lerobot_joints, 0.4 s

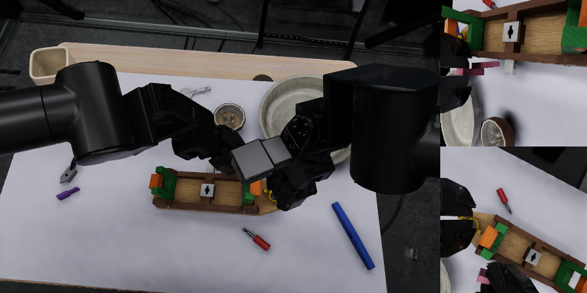R joints -112 -38 114 -122 -41 45 54, 351 -74 120, -15 13 -98, 89 46 -7, 5. L joints -92 45 -100 -110 -115 -39 24, 428 3 105, 4 -62 -79, 100 8 -2, 11. Camera 155 21 759, 41 3 -91, 7 -100 0
{"right_j1.pos": -111.7, "right_j2.pos": -37.8, "right_j3.pos": 113.6, "right_j4.pos": -122.3, "right_j5.pos": -41.1, "right_j6.pos": 44.9, "right_j7.pos": 54.0, "right_grip.pos": 6, "left_j1.pos": -91.6, "left_j2.pos": 44.9, "left_j3.pos": -100.0, "left_j4.pos": -110.0, "left_j5.pos": -115.4, "left_j6.pos": -39.0, "left_j7.pos": 23.7, "left_grip.pos": 13}

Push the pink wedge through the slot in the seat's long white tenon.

{"right_j1.pos": -111.7, "right_j2.pos": -37.8, "right_j3.pos": 113.6, "right_j4.pos": -122.3, "right_j5.pos": -41.1, "right_j6.pos": 44.9, "right_j7.pos": 54.0, "right_grip.pos": 5, "left_j1.pos": -90.7, "left_j2.pos": 45.2, "left_j3.pos": -100.4, "left_j4.pos": -110.2, "left_j5.pos": -116.1, "left_j6.pos": -38.2, "left_j7.pos": 23.2, "left_grip.pos": 0}
